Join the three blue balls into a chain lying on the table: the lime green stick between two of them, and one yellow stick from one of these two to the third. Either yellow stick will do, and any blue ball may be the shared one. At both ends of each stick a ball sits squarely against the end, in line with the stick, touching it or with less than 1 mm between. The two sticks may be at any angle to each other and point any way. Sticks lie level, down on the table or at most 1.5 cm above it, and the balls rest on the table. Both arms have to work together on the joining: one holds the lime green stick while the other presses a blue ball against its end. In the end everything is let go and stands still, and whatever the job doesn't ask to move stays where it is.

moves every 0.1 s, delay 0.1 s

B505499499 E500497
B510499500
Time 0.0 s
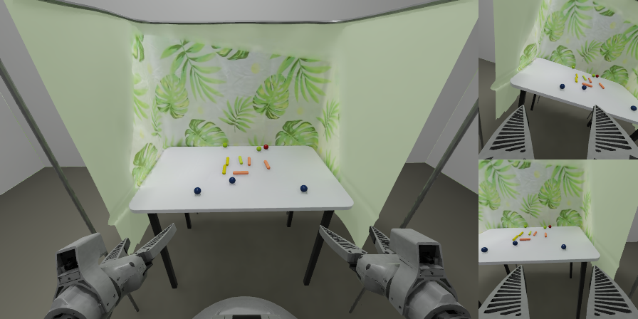C530 R570602339497535594600503502119e553563177 L444606336501537593595470511119e459563174 E500530

B515498500
B519498501
B521497501
B521496501
B521496501
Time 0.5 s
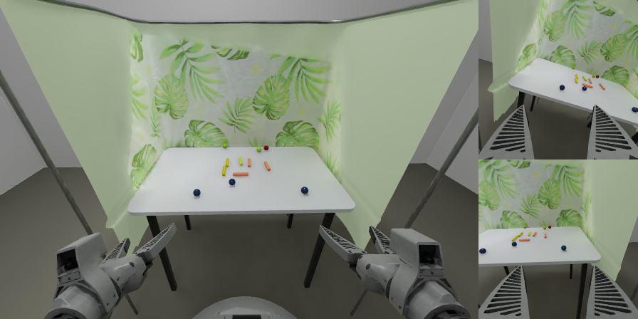C530 R566602334500535594600503499119e544562171 L439605334503537593595470509119e451562171 E500530

B521496500
B521496500
B522496501
B522496501
B522496501
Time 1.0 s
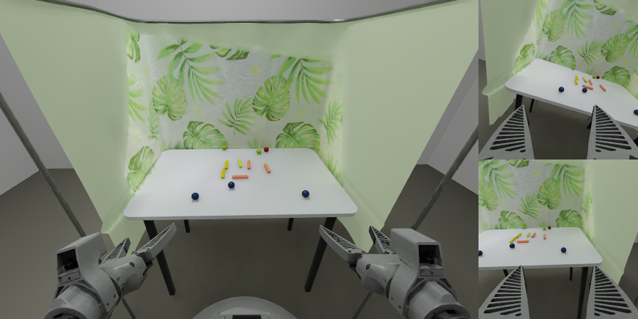C530 R571603339498535594600503501119e553564176 L444606336501537593595470511119e459564173 E500530

B522496501
B521496501
B521496501
B521496501
B521496501
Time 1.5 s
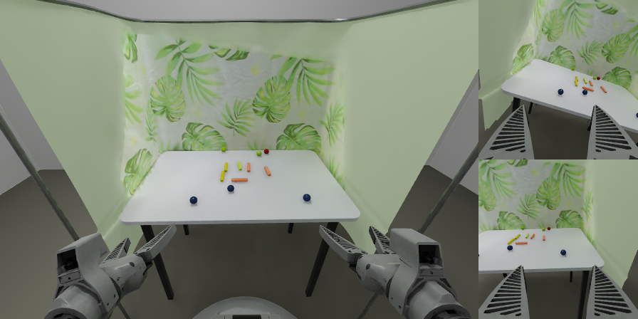C530 R569604339498535594600503501119e549564176 L442607337502537593595470510119e456564174 E500530

B522496502
B522496502
B522496501
B522496501
B521496501
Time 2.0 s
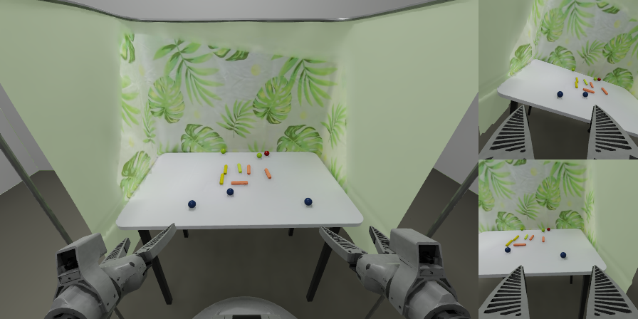C529 R571601339499535594600503500119e550561176 L444604338503537593595470509119e456561175 E500530

B521496501
B521496501
B521496502
B522496502
B522496501
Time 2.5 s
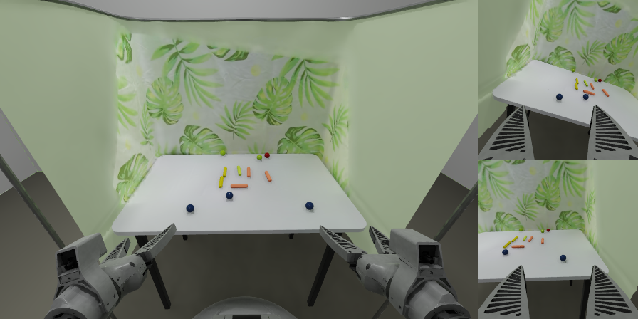C530 R572600338498535594600503501119e552561176 L445603337502537593595470510119e458561174 E500530

B522496501
B522496501
B521495502
B521495502
B521496501
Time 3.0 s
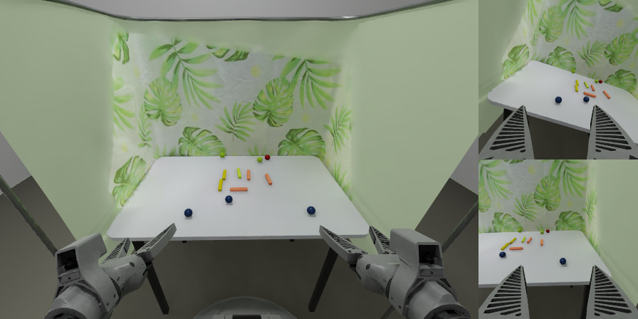C529 R571600343497535594600503502119e553560179 L444603339501537593595470511119e459560177 E500530

B521496501
B522496501
B522496501
B522496502
B522496502
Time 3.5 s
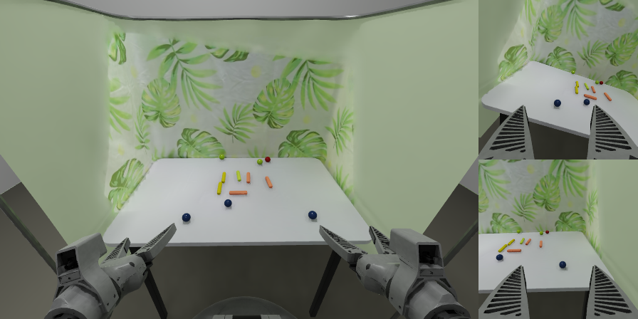C530 R568602338498535594600503500119e548562175 L441605337502537593595470510119e454562174 E500530

B521496501
B521496501
B521496501
B521496501
B522496501
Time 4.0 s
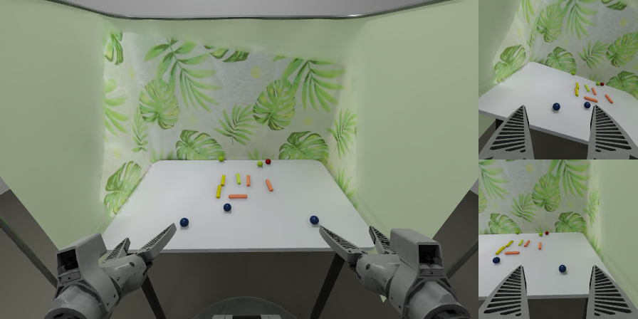C530 R571600339497535594600503502119e555561175 L445603335500537593595470512119e461560172 E500530

B522496502
B522496502
B522496502
B521496501
B521496501
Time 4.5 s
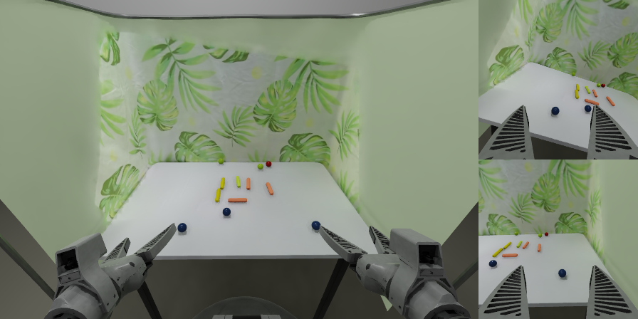C531 R563604337498535594600503501119e544565174 L436608335501537593595470511119e451565172 E500530

B521495501
B521495501
B522495501
B522496501
B522496502
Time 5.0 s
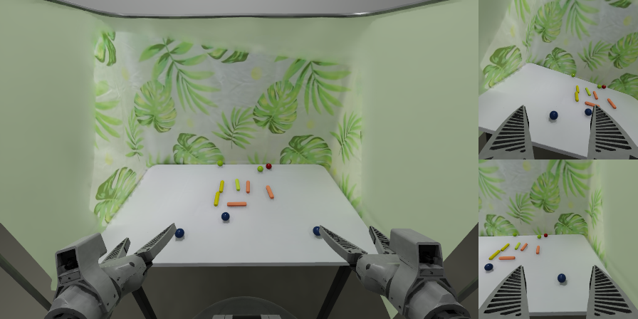C530 R569603338499535594600503500119e549564175 L443606337502537593595470510119e455564173 E500530

B517497501
B511497501
B507498501
hold
hold
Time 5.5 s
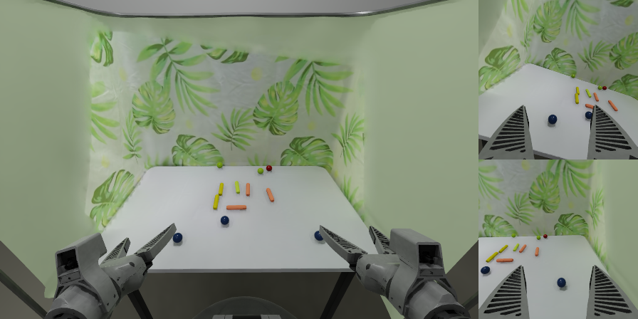C530 R569600339499535594600503500119e548561176 L442603338503537593595470509119e454562176 E500530

hold
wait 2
R501502502499498500495 L503502513499500501492
R501505504498496499495 L506505526498500502492
R500506507498495499486 L509503535498501502482e474552537
R499506508497494499488 L509502537498501502486e472553544
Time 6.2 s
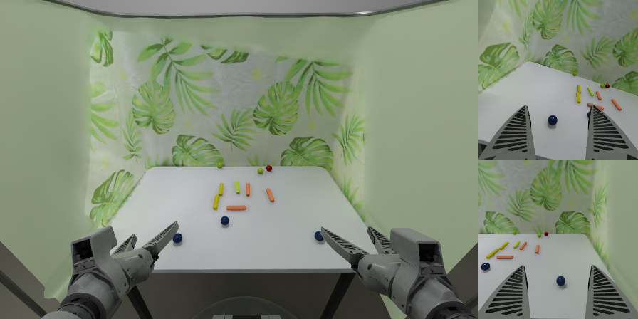C530 R570602340496537593600502504107e551565178 L444606345501541591595472512101e452572183 E500530

R500507508497494499500e521524513 L511502538498502503495
R499502506499496499500e516514508 L509498526
R498504506499495499488 L507498526500501501486
R500507507497494499488 L507504531498500502486e491529545
R500509508496493499495 L508504536498501502494e491531554
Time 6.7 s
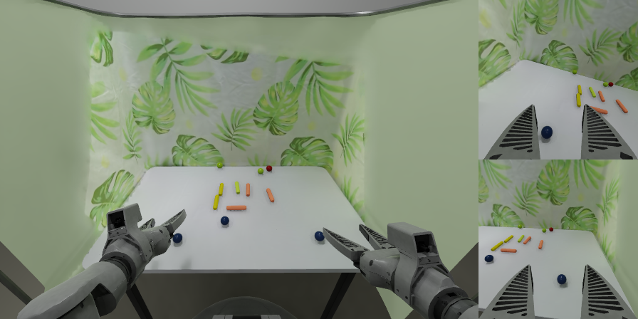C530 R571606342489542590599500513089e559574184 L447609360500545589596476512080e445590204 E500530

R499504506498495499500 L507499525
R499504507499496499487 L508500525499501501486
R500507507497494499487 L509505531497500502486
R501509508496493499495e529516520 L509504537498500502494
R500504507498496499500 L506500525e493508532
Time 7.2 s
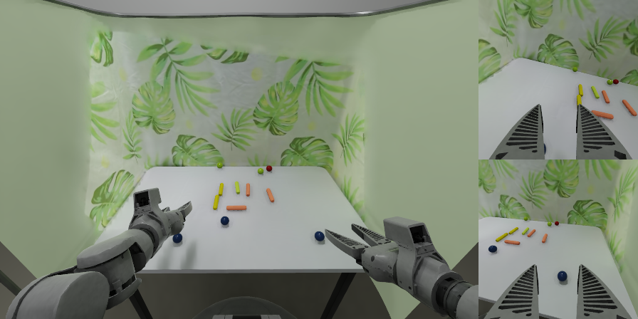C530 R571610346481548586598499522075e569583192 L452612375500549587597479511065e444600226 E500530

R499504506498495499488 L507501523499500501486e493506532
R500507507497494499488 L509504529497501502486
R501509509497493499495 L515504535497501502494
R500505506498495499500 L511500524
R501505506498496499496 L510501522499500501488
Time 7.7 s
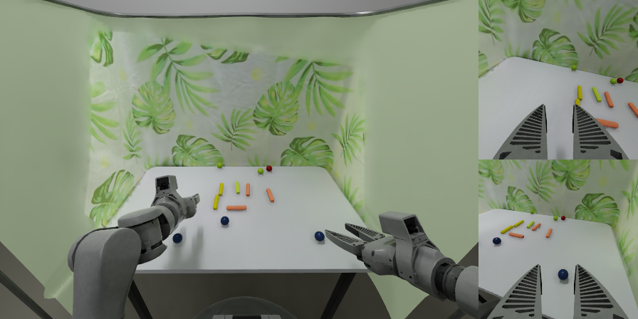C530 R572613349475552582595498530062e579587200 L456614386500552585598482511050e445603243 E500530

R500507507497494499500 L514506527497501502488e500499534
R501508508497493498500 L518506532497501502495e500498541
R501504506498496499500 L512501522
R501504505498496499500 L514501521499500501500
R501507507497494499500 L520505525497500502500
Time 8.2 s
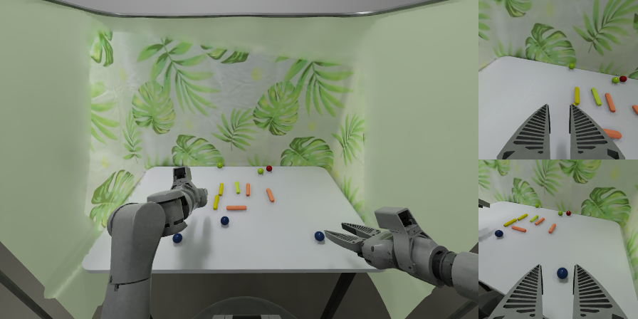C530 R572617352469556577592498539058e588589208 L463618398498556583598486511037e446602259 E500530

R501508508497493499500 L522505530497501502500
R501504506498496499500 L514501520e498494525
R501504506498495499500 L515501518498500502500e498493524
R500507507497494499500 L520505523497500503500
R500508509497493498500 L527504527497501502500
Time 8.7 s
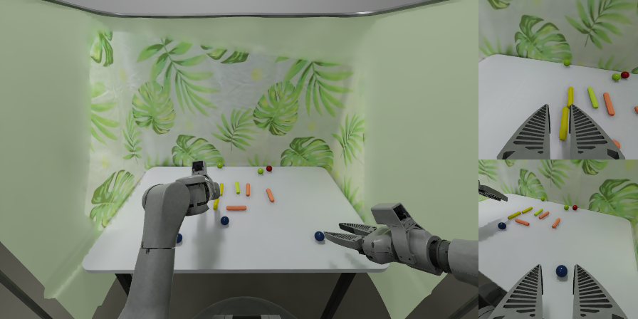C530 R574622355464561570588498547058e597588216 L473622409497561579599491511037e449599272 E500530

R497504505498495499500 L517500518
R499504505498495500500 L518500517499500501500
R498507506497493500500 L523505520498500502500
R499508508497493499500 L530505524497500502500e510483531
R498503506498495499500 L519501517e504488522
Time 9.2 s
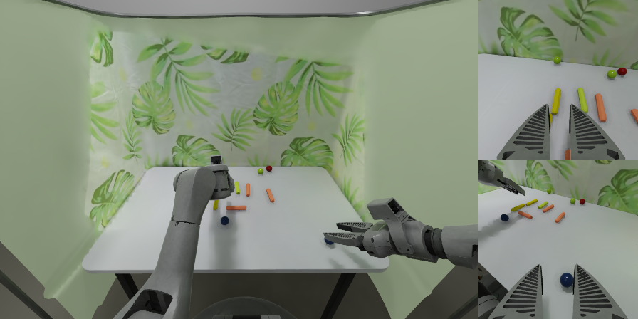C530 R575626358459566563583499556058e605586224 L484626419494565575599496511037e455593284 E500530

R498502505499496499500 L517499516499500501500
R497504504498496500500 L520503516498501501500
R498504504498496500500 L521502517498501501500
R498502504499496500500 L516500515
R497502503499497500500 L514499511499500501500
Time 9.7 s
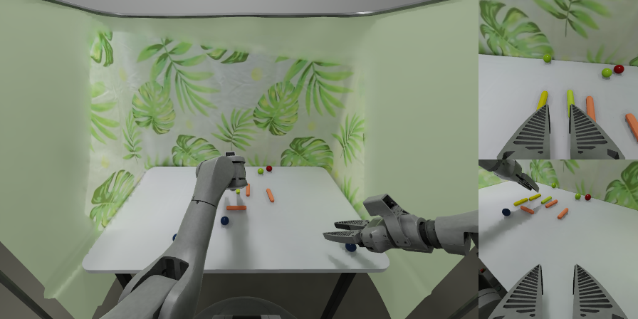C530 R575628360456568558580500560058e609584230 L493628426494568573599498510037e458587294 E500530

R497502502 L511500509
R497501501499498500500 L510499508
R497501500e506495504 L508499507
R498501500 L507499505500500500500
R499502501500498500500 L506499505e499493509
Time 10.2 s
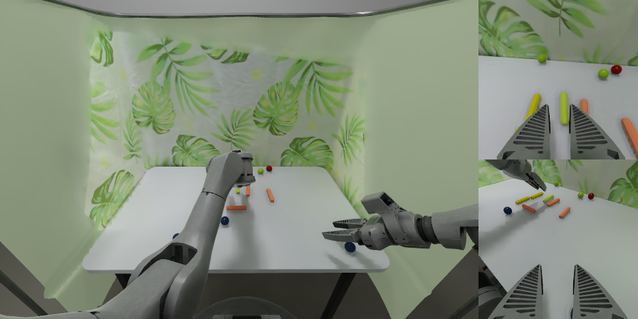C530 R575628361455569557578500562058e611583232 L497629428493569572599499510037e460583298 E500530

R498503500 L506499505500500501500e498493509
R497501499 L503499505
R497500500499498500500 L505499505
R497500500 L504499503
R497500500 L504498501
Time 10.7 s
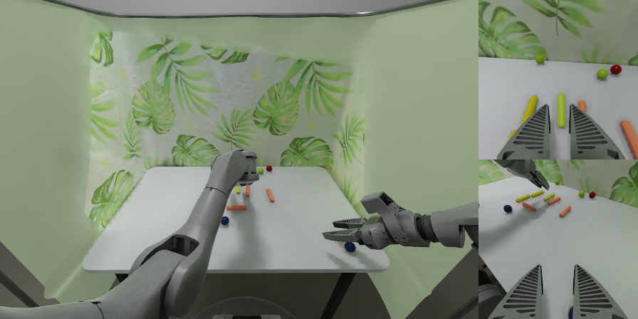C530 R576629361455570555577500564058e612582233 L498630430492569572599501511037e460581301 E500530

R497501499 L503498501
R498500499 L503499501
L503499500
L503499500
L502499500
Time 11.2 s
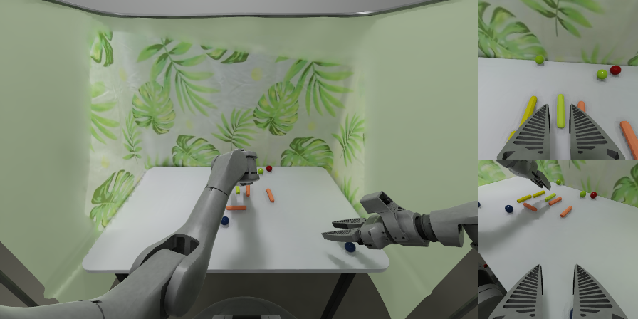C530 R575629361454570555577500564058e614581234 L498629430492569572599500511037e460581301 E500530

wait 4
R508500497497500498500
R516501495494500495500
R528499493491501491500
R531497493490501490500
R524496497493501493500
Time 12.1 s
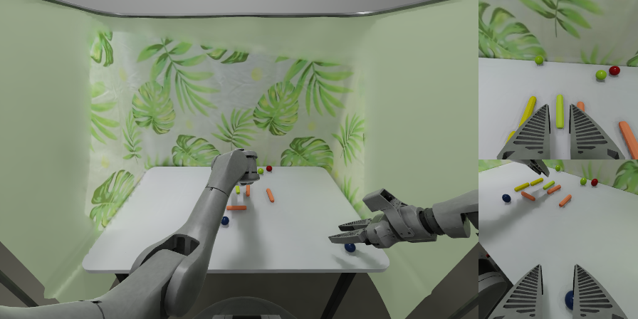C530 R581630358460579547577501564058e618577239 L498629430492569572599500510037e460581301 E500530

R520497497495500494500
R517500495494500494500
R516500496494500495500
R514498497496500496500
R512499498497500496500
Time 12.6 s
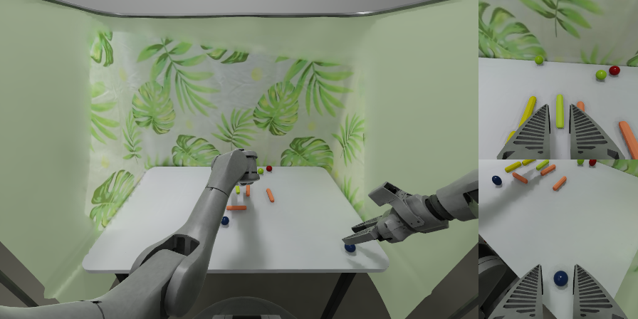C530 R591629355468587538577501564058e624568246 L498629430492569572599500510037e460581301 E500530

R507500499e507488503
R505499499499501498500e506488503
R509499500499501497500
R510500499498500498500
R509500499498500498500
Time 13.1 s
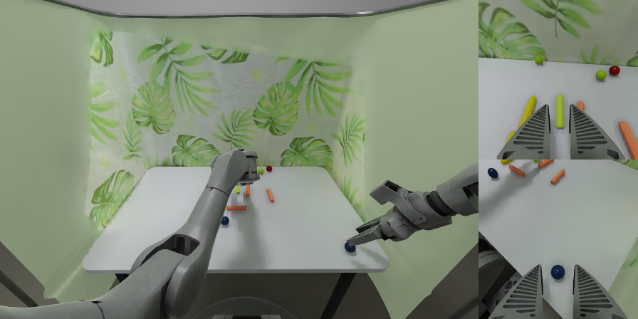C530 R594629354471589534577500563058e627563248 L498629430492569572599500510037e460581301 E500530

R506500499498500498500
R504500499
R503499500
R502499500
hold
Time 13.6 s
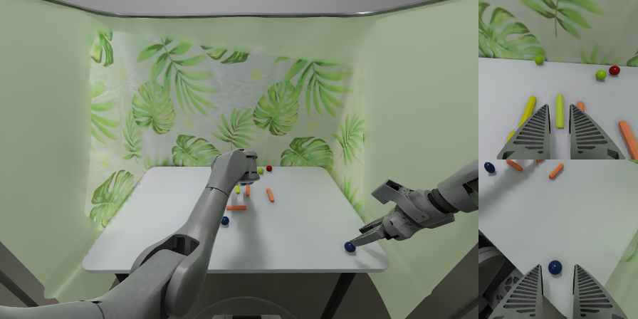C530 R596629354473590533577500564058e627562249 L498629430492569572599500510037e460580301 E500530

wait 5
R498511499 L501511504499500500500
R496519499499500499500 L501519508
R496518499 L497515508
R498511504 L495510508
R497512503 L495510508
R498510504 L495508507500500501500
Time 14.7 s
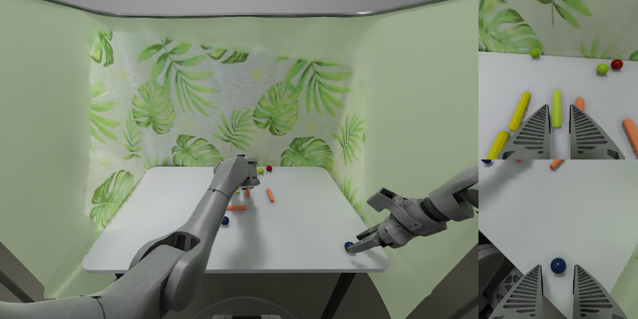C530 R594638352473591531577501564058e627564249 L500638433493570571600499510037e460579303 E500530

R499507505 L495506506
R500506505 L495504506
R500506505 L495503506
R499505504 L496502505e493495506
R499505504 L496502505e493495506
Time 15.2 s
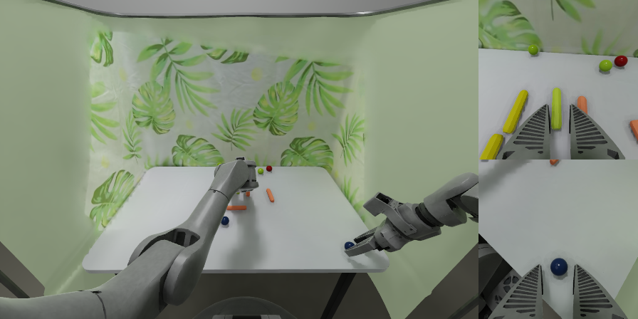C530 R593641353473591531577501563058e626565248 L501641434494570571600499509037e459578305 E500530

R500505504 L491503506
R500504505 L495502505
R500502504501500499460 L497500503500500500462
R500500504502500499460 L497498503501500500462
R500500503501500500463 L497498502501500500483
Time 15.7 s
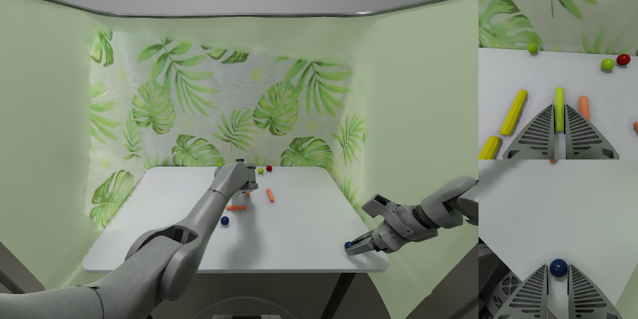C530 R593643353473591532577501564032e625566248 L499642435494570571600499509017e458576306 E500530

R501500502501500500469 L497499501500500501484
R501500502501500499469 L497500501500500501484
R500500502501500499469 L498499501
L498498501
Re502496501 L499499501
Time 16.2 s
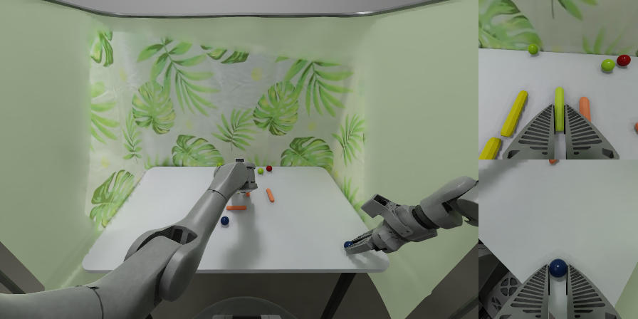C530 R593642354474591532577500563032e625566248 L499642436494570571600499509017e457577306 E500530

Re502496501
hold
hold
hold
R499492499500498501490 L500485499500504500490
R500483499500497500490 L500470497500507500490
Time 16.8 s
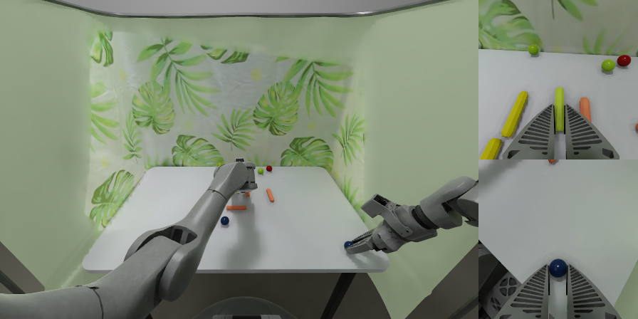C530 R593642354473591532577500564032e626564249 L499640436494569572600500507017e455577306 E500530

R496474501499495500490 L504471489499513499490
R490469502499493500490 L507478482499518500490
R486474511500490499490 L505489480500520501490
R480483516500487499490 L504497481500520500490
R477486524502486499490e499493532 L502502480499519500490
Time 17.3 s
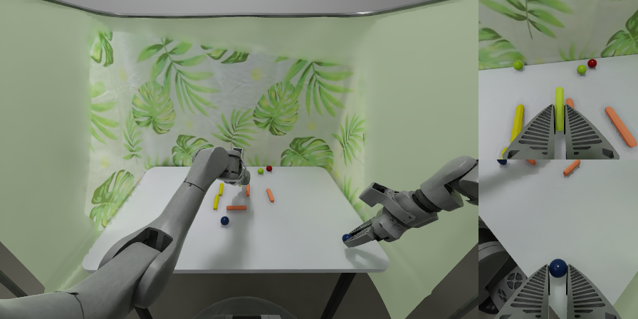C530 R587634354469592524566502575032e629558256 L504629429517569570597499476017e443578305 E500530

R476484532504486499490e493505536 L502503479499518501490
R482483528504492500490 L499502488500510501490
R482482530504492501490 L500499489500511500490e468484504
R476493525502489500490 L509499482500517499490e461476505
R481488523503493500490 L494496495501510501490
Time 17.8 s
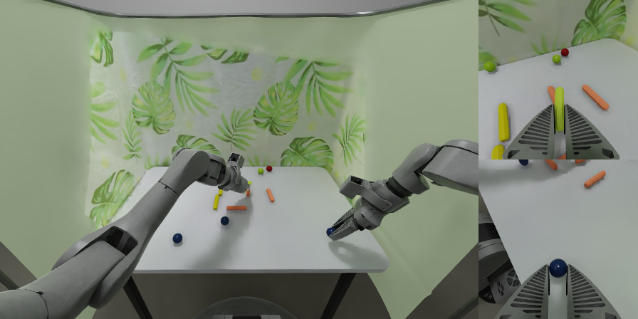C530 R576634362466592518550502587032e626559269 L508631419536570561586499450017e427573305 E500530

R480486525503492500490 L497496494501510501490
R476495522501488500490 L508497484500517499490
R480490521502492501490 L500496492501510500490
R480490522502492500490 L497494495502510501490
R475497521501488500490e487494531 L508497485501517500490
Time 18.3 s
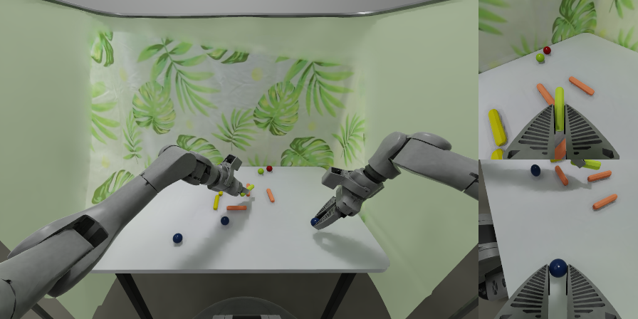C530 R567632370464592513536501593032e620561281 L510631412549570552573499432017e416564306 E500530

R479492518502492501490e494489522 L500495494501510500490
R482486525503493500490 L499494495501510500490
R476494524501489500490 L507498484500516500490
R480493518501492501490 L501495494501510500490
R479493518501491500490e488488523 L502493495502510499490
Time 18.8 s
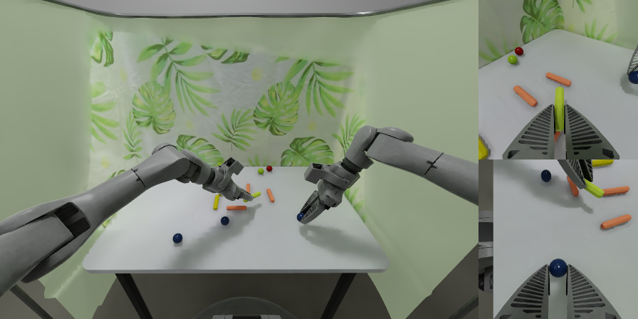C530 R556631378462592508520500598032e613560294 L512630406559570540556500417017e411556308 E500530

R475498520501488499490e481486530 L507497485501517499490
R480487523503492501490 L503496492501511500490
R480491519502492500490 L502494495501510500490
R476499518500488499490 L507498484500516500490
R480497514501491500490e484486521 L504496493501511499490
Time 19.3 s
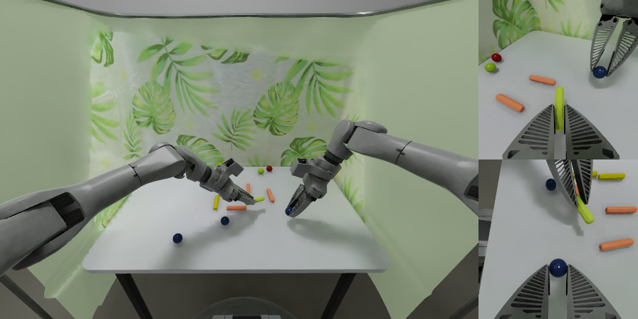C530 R546633385463593499502502600032e605557304 L515631397567571522532499405017e411551311 E500530

R485495513502493500490 L504496495501511499490
R487499513501492500490 L506502487500517500490
R485507506500492500490 L508503487501516499490
R489511501501494500490e492494508 L508503490501511499490
R493511499501495500490e498491505 L507506490500508499490
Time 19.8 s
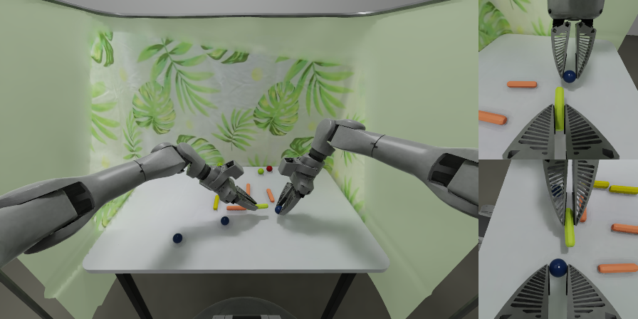C530 R540637387463593495489502599032e597554311 L517633392571570507510499401017e415548315 E500530

R497499506 L505502495501504499490
R498497505 L503504497501503500490
R498501501 L502507496500503500490
R498503499500499500490e502490503 L503506496500503500490
R498504498e502488504 L503504496500503499490
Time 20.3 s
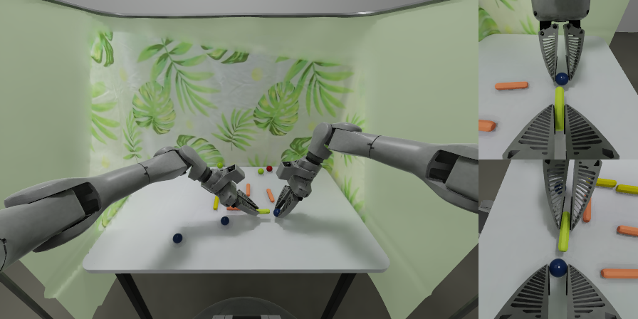C530 R539640386463593493486502599032e597552312 L518636390571570503504500400017e417549316 E500530

R499495507 L503504496
R498497504 L502505497500502500490
R498501500500499501490 L502506496500503500490
R498502500 L502504496
R499501499e501492503 L502501498
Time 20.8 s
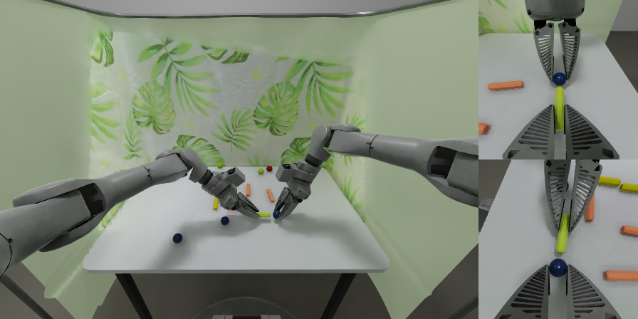C530 R539640388463593495486500599032e598550313 L519638388572570500501500400017e419549317 E500530

R499501497e502491502 L502501498
R499493507 L502501498
R499496504 L502501498
R499498502 L502501498
R499498501 L502501498
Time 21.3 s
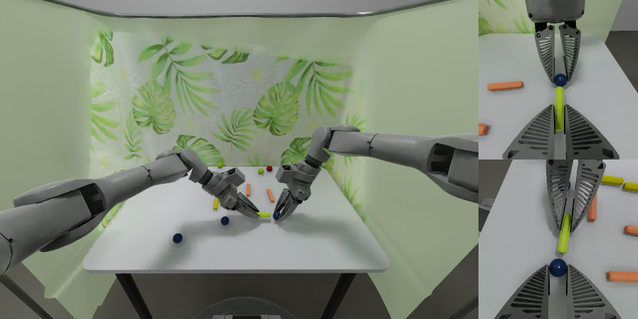C530 R539640387463593494485501599032e598548313 L519638388572570500500500400017e419549317 E500530

R499498501
R499499501
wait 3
R499499500
R497498499
R496499499
R497500500
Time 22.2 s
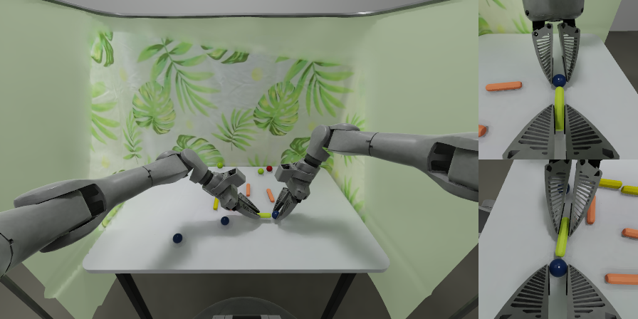C530 R537639387463593494485500599032e598548313 L519639388572570500500500400017e419549317 E500530

R497501500e500491503
R496501500e500489504
R495495505
R495496503
R496499501
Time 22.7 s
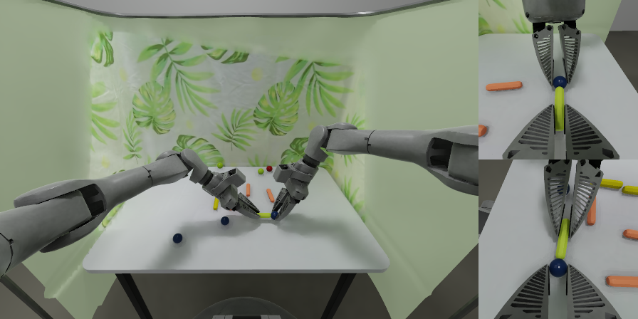C530 R536640387463593494485500599032e598545314 L519639388572570500500500400017e419549317 E500530

R497499500
R497499500
R497499500
R498499500
R498499500
R498499500
R498500500
R498502500500500500515 L500502500
R499505500500500500515 L500505500
R500506499500500500514 L500507499
R502507498 L499508500
